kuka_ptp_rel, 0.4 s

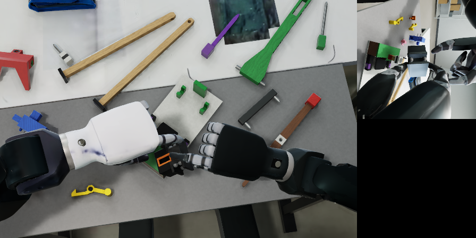R joints -39 -43 56 -18 -45 -10 -28, 346 4 191, 31 83 -46, 9 45 89, 36, tips 20 90 174, 22 144 191, 2 93 123, -16 98 125, -34 101 121. L joints -49 43 -29 -22 12 -15 -41, 356 38 225, -7 -49 -87, 19 -86 47, 62, tips 12 81 171, 13 159 182, 20 94 118, 37 92 111, 53 94 119. Camera 182 26 1018, 27 -3 -96, -11 -99 0

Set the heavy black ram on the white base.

R: PTP_REL {A1 -0.56, A2 -0.35, A3 0.71, A4 -0.07, A5 0.11, A6 0.43, A7 -0.40}
R: GRIP(0.0)
L: PTP_REL {A1 -0.39, A2 0.07, A3 -0.24, A4 0.01, A5 -0.29, A6 0.31, A7 -0.21}
L: GRIP(67.1)
